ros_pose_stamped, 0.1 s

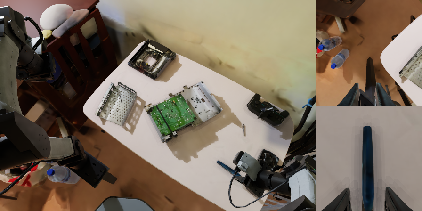R 268 -252 31, 1 51 -86, 100 -4 -1, 36. L 155 431 211, 13 14 -98, 74 -68 0, 18. Camera 34 -71 789, 36 23 -90, 54 -84 0
right_pose: {position: {x: 0.2677, y: -0.2520, z: 0.0307}, orientation: {x: -0.696, y: -0.668, z: -0.184, w: 0.187}}
right_gripper: {position: 0.0364}
left_pose: {position: {x: 0.1546, y: 0.4312, z: 0.2106}, orientation: {x: -0.912, y: -0.400, z: -0.087, w: 0.037}}
left_gripper: {position: 0.0183}

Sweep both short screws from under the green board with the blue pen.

right_pose: {position: {x: 0.2678, y: -0.2550, z: 0.0248}, orientation: {x: -0.698, y: -0.667, z: -0.184, w: 0.184}}
right_gripper: {position: 0.0357}
left_pose: {position: {x: 0.1546, y: 0.4310, z: 0.2106}, orientation: {x: -0.912, y: -0.400, z: -0.087, w: 0.037}}
left_gripper: {position: 0.0185}
